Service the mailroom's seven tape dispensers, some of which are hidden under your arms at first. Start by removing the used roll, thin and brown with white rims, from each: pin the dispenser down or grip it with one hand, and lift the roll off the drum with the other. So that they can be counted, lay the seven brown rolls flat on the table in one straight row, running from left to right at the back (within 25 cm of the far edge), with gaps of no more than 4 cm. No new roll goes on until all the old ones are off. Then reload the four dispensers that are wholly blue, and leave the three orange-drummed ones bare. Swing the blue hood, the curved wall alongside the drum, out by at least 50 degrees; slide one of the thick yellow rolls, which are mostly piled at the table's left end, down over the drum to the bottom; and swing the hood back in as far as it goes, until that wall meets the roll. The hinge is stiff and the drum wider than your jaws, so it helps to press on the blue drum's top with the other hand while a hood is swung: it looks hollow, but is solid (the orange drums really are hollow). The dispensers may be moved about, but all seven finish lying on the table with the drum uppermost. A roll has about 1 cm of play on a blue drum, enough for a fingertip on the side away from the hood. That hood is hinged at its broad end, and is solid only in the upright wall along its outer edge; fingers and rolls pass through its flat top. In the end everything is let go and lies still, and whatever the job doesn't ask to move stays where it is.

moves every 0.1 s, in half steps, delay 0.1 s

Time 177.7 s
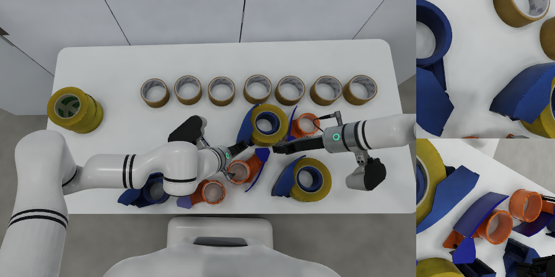C576 R532670284437577506425442467000e613600235 L511689287537588529573453550000e428610262

R436500532492514504500 L437500514489464491500
R438506534492516504500 L437500514489464491500
R438512532492514504500 L437500514489464491500
R440518532492514504500 L437500514489464491500
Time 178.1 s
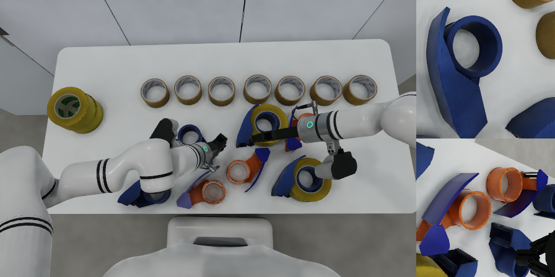C576 R519670290436576508424438480000e606602243 L499689290535588531553454571000e418612255

R442520535492516504500 L437500514489464491500e460516460
R442526533490516503500 L437500514489464491500e465518458
R442530531492516506500 L437500510487462491500
R446534531492516506500 L435500512487462491500
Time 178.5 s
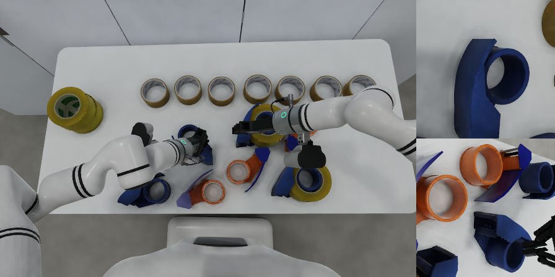C576 R507674297434575510425435494000e597606250 L488688293533589532530458586000e410614248

R450534527490514503500 L439500512488466493500
R469522518494510502500 L461500508494478496500
R475522515496508502500 L470500506494482496500e489510477
R477526517496508500500 L470500506492482496500
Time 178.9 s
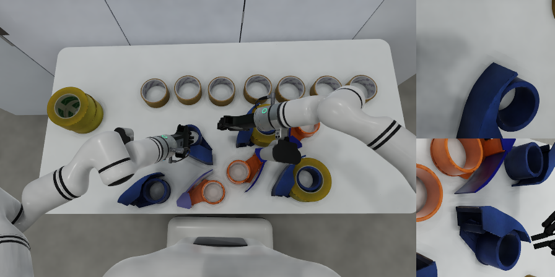C576 R498679301433574512426432504000e589610254 L478688295531589533509463592000e405614243

R475524515496508500500 L468502506494482496500
R481518513496508502500 L472502504496484498500
R490512507 L482502503496490498500
R492510507 L488500503498494498500
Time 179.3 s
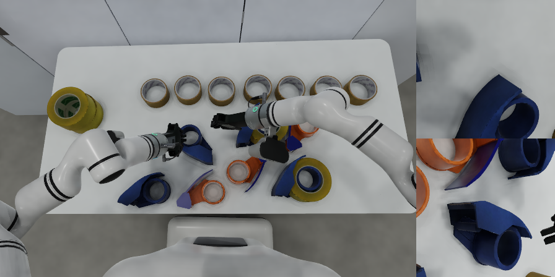C576 R494683304433573513427432510000e585612255 L473688296530590533498466594000e403615240

R490510507498504500500 L484500505498492500500
R490512507 L484500503496492500500
R492512506498504500500 L484502503496492498500
R492512507 L484502505498492498500
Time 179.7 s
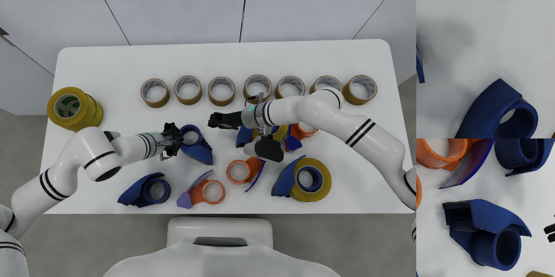C576 R492684305433573513428432513000e582613256 L471687296530590533493468595000e402615239

R492512507500504500500 L484502503498492500500
R496508504 L490500501
R500506500 L494500502
hold
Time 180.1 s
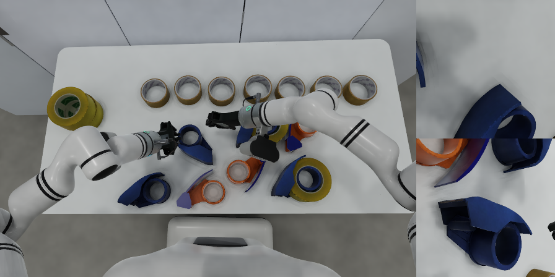C576 R490686306433573514428432515000e580614256 L469688297529590533490469594000e402615239

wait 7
R488510497 L502508502
R474520494 L504516502
R459530489 L510526503
R451536487 L512532505
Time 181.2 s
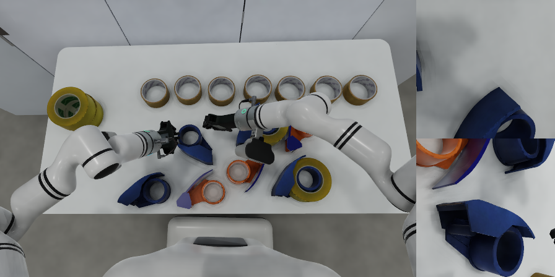C576 R487689305434573515428432514000e578615256 L468689298528590533489469594000e402616239

R450540491 L508534502
R456540497 L506534500
R466536504 L504532496
R472532506 L504528496
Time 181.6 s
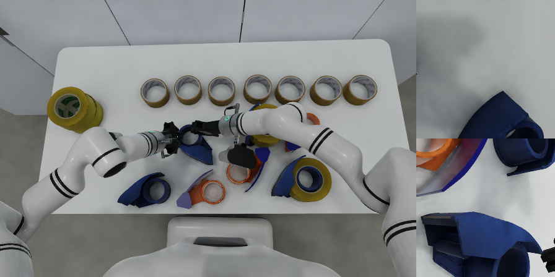C576 R478697304434573514428432514000e568619255 L469696299528590533489469594000e405618238

R490526503 L504526496
R504524498 L504526496e511520485
R506514500 L497516484e502516474
R506508500 L490506471
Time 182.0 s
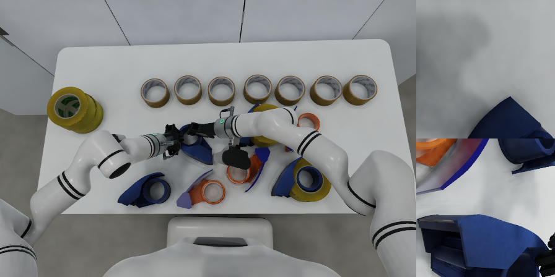C576 R475701304433573515428431514000e563621255 L469700298528590533490469594000e406621236

R508508498 L490502459
R508506498 L493502453
R508506498e502490508 L499502448
R506508498e501490510 L501502448
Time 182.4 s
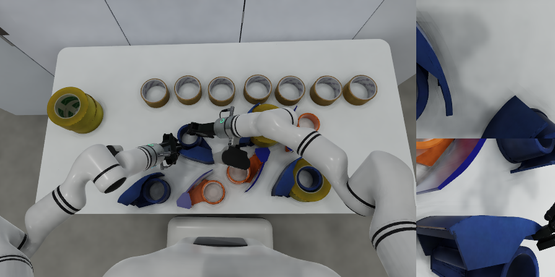C576 R475701304433572515429431515000e563621255 L468701291529590533489469594000e404622229

R508508498 L507502448
R508506498 L511502449
R508506498 L517502451e511522455
R508506498 L519502451e515524453
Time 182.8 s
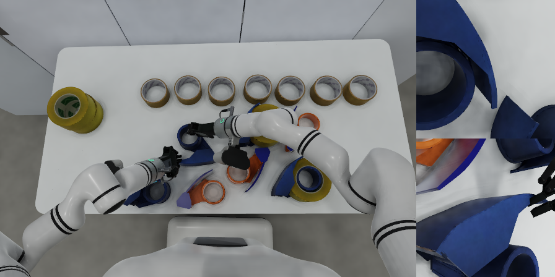C576 R475701304433573515429431514000e563620256 L469701282528590533489468594000e403624222

R506506498 L523500455
R506506498 L523500459
R512488497 L515486479
R516470497 L508474496
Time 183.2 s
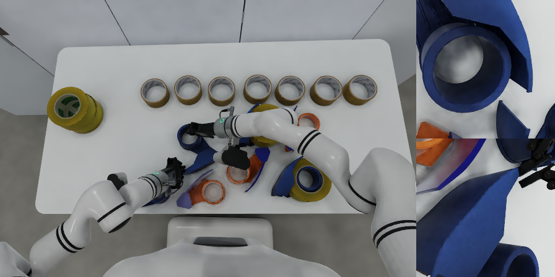C576 R475701304433573515429432515000e564619256 L472701274528590533489469594000e405627216

R514446499 L502450502
R510434497 L494436496
R506456496e527470518 L496456496e498500498
R498484496e509482511 L500486500e505506490
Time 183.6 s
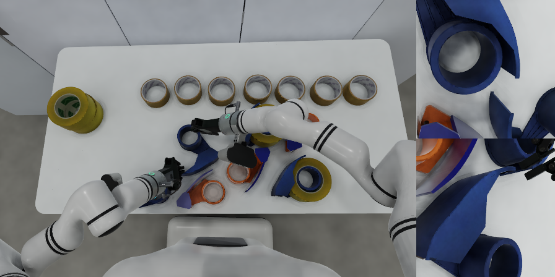C576 R479692304434574515428432515000e571615258 L471692274528590533489469595000e404626218

R496498496 L504500498
R496496498 L504498498
R498496500
R496496500
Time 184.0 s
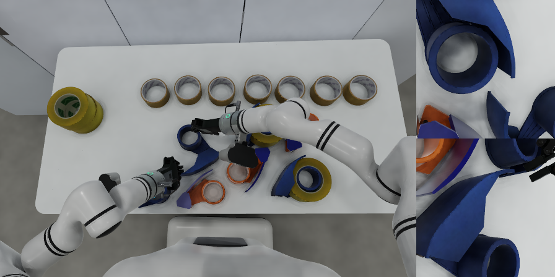C576 R479691304434574515428432514000e572613259 L471691273528590533489469594000e405627218

hold
hold
hold
hold
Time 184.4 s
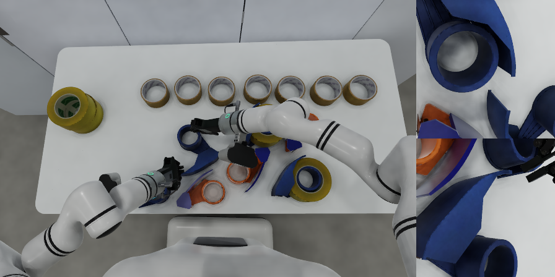C576 R478691303434573514428432514000e572613259 L471691273529590533489469594000e405627217

hold
L483498509498494498540
L469498518498488496540
L446498529498484496538
L438496530496482496518
L430494536494480496505
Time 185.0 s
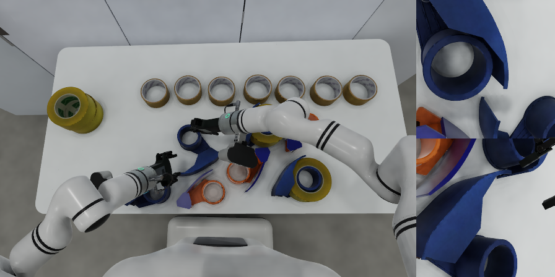C576 R478691303434573514428432514000e572613259 L465689277529589534480471594043e401624215

L432494536494480496500e483484489
L428496538496478496500e489490487
L432496534494478496500
L432496534494480496500
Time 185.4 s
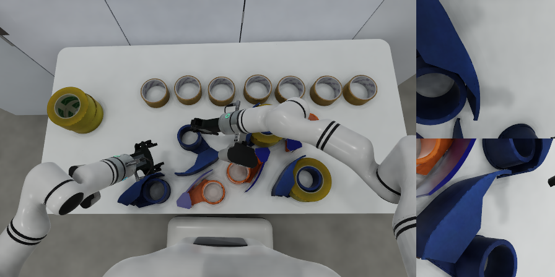C576 R478691303434573514428432514000e572613259 L452688284528590534466476591046e397620214

L432492538496480496500
L432492538496478496500
L434492538496480496500
L434492538496480494500e496494508
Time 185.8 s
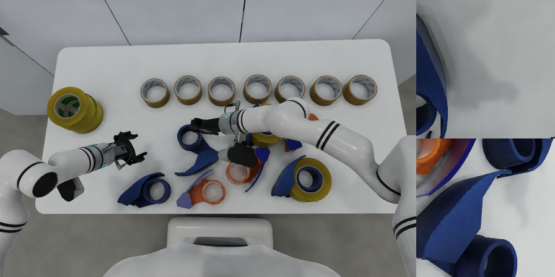C576 R478691303434573514428432514000e572613259 L439687291527590535452481586046e394617214

L432492538496478494500e497494510
L436494534496478494500
L436492534496480496500
L434492538496480496500
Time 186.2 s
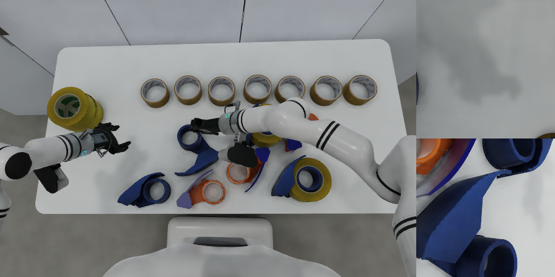C576 R478691303434573514428432514000e572613259 L426686298526590536439486578046e393615216

L436490538496480494500
L434490536494480494500
L434490536494480494500
L434490538496480496500
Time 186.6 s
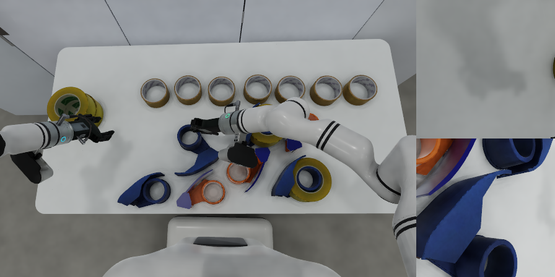C576 R478691303434573514428432514000e572613259 L414684305525590537428492569046e392612221

L440492534496480496500
L462492524498488496500
L469492520498490496500
L467494520498490498500
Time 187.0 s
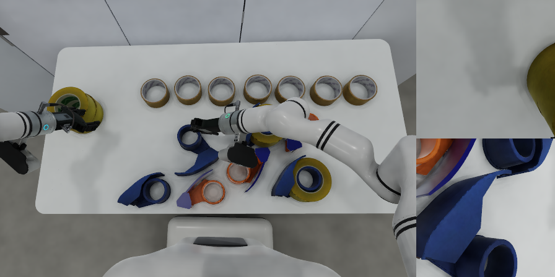C576 R478691303434573514428432514000e572613259 L404683310524590537421496561046e392609227

L467494520498490498500
L475494517498492498500
L483494511
L487494509500496498500
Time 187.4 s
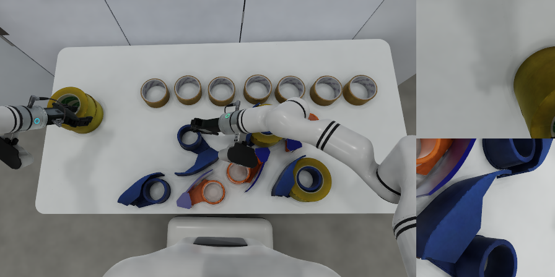C576 R478691303434573514428432514000e572613259 L398683313523590537417498556046e392607231

L487494509
L483496509500496500500
L485494509500494500500
L485494511
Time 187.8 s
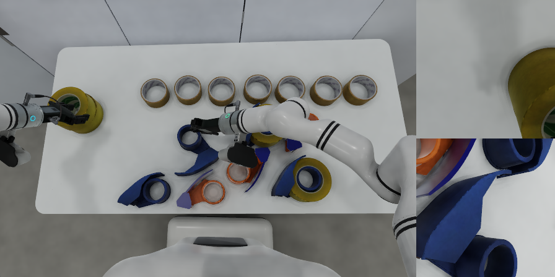C576 R478691303434573514428432514000e572613259 L396682314523590537416499554046e392606233

L485494511500496498500
L492496507
L496496504
L498496504
